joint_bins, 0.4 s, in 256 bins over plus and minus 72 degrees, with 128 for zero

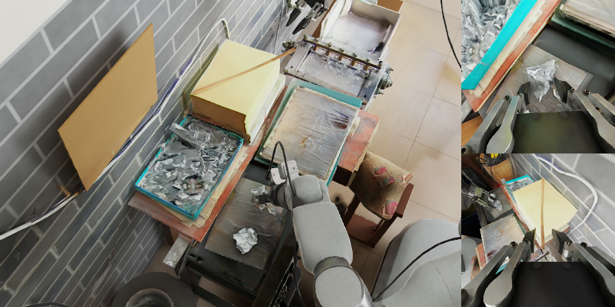R joints 16 36 -45 56 40 -24 -66, 666 -301 298, 35 57 -74, 85 -53 0, 35. L joints -10 -48 78 -94 -79 34 -20, 540 124 39, 43 -16 -89, -69 -69 -21, 44. Camera 338 692 1301, 24 -45 -86, -88 -48 0

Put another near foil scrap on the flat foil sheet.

128 128 128 128 128 128 128 91 122 124 139 130 122 121 127 181
